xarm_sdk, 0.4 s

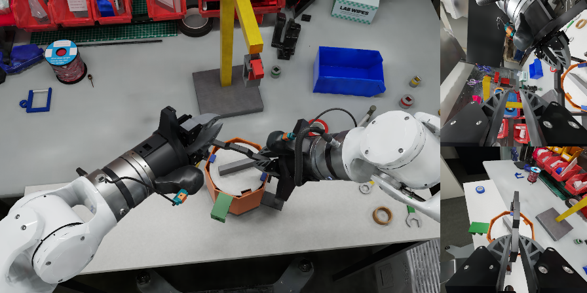R 386 -46 232, 35 56 -75, 90 -42 10, 9. L 410 32 354, 63 -75 -18, -28 0 -96, 18. Camera 94 51 899, 44 -4 -90, -8 -100 0
right.set_servo_cartesian([386.5, -45.5, 231.8, 172.4, -40.5, 69.9])
right.set_gripper_position(98)
left.set_servo_cartesian([410.5, 31.9, 353.6, -100.7, -12.3, -137.7])
left.set_gripper_position(196)

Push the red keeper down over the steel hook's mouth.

right.set_servo_cartesian([395.7, -47.5, 243.9, 172.3, -41.6, 71.5])
right.set_gripper_position(0)
left.set_servo_cartesian([421.0, 19.4, 377.1, -92.5, -3.2, -141.9])
left.set_gripper_position(193)
